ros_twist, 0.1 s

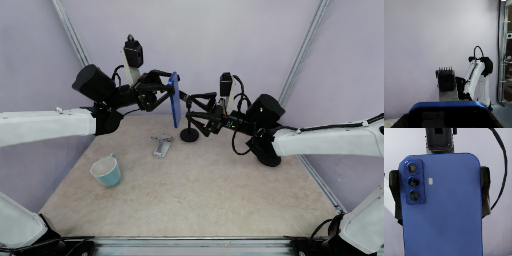R 266 0 366, 10 94 32, 99 -11 -1, 91. L 270 52 430, -10 -96 28, -99 11 0, 71. Camera -84 1 575, 77 0 -64, 0 -100 0

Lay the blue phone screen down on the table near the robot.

right_twist: {linear: {x: 0.006, y: 0.059, z: 0.035}, angular: {x: -0.05, y: 0.00, z: 0.01}}
right_gripper: {position: 0.092}
left_twist: {linear: {x: 0.000, y: 0.000, z: 0.000}, angular: {x: 0.00, y: 0.00, z: 0.00}}
left_gripper: {position: 0.031}
